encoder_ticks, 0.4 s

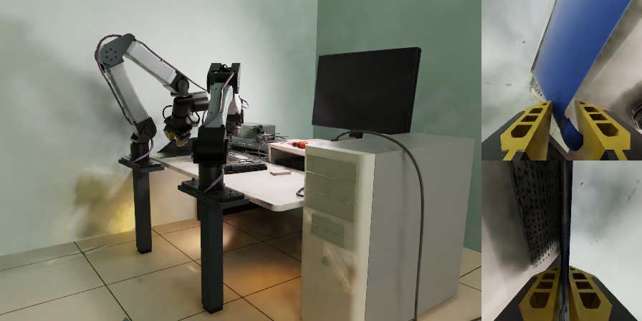R joints 49 144 105 7 -36 -110, 352 313 65, 2 90 -43, 0 43 91, 6. L joints -5 66 31 -49 -34 -26, 176 307 66, 14 55 -82, 42 -78 -46, 31. Camera -510 -1056 278, 58 79 -19, 81 -59 0
2601,3688,3244,2132,1643,791,6,1992,2795,2396,1493,1660,1753,31

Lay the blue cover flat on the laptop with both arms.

2590,3639,3188,2192,1633,826,0,1939,2786,2449,1397,1619,1690,26
